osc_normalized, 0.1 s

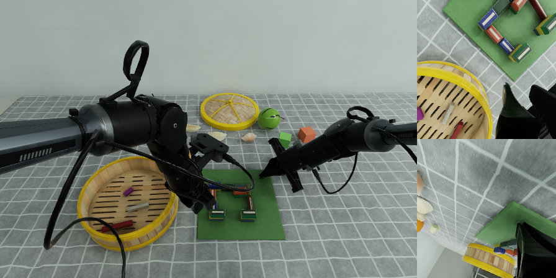R 382 -130 19, 10 60 -79, -89 -30 -34, 0. L 258 56 95, -1 -15 -99, -73 -67 11, 30. Camera 4 27 507, 73 -1 -68, -1 -100 0

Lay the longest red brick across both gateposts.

[0.000, 0.000, 0.000, 0.000, 0.000, 0.000, 1.00, -0.005, 0.075, 0.002, 0.019, 0.007, 0.112, 0.40]
